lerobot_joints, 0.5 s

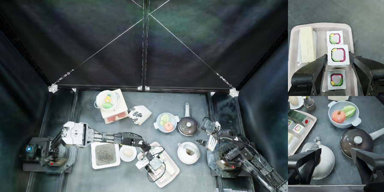R joints -57 -64 72 35 47 -46, 99 -297 137, 26 66 -70, 91 -42 -6, 59. L joints 5 31 2 -53 43 90, -72 -77 53, -52 -43 -74, -64 77 0, 36. Camera -222 1 1247, 44 0 -90, 2 -100 2
{"right_j1.pos": -57.4, "right_j2.pos": -64.0, "right_j3.pos": 72.4, "right_j4.pos": 34.9, "right_j5.pos": 46.8, "right_j6.pos": -46.5, "right_grip.pos": 100, "left_j1.pos": 4.8, "left_j2.pos": 30.6, "left_j3.pos": 1.9, "left_j4.pos": -53.1, "left_j5.pos": 42.8, "left_j6.pos": 89.8, "left_grip.pos": 61}

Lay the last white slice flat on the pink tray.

{"right_j1.pos": -57.4, "right_j2.pos": -64.0, "right_j3.pos": 72.4, "right_j4.pos": 34.9, "right_j5.pos": 46.8, "right_j6.pos": -46.5, "right_grip.pos": 100, "left_j1.pos": 4.9, "left_j2.pos": 33.0, "left_j3.pos": 2.3, "left_j4.pos": -55.5, "left_j5.pos": 41.3, "left_j6.pos": 92.7, "left_grip.pos": 0}
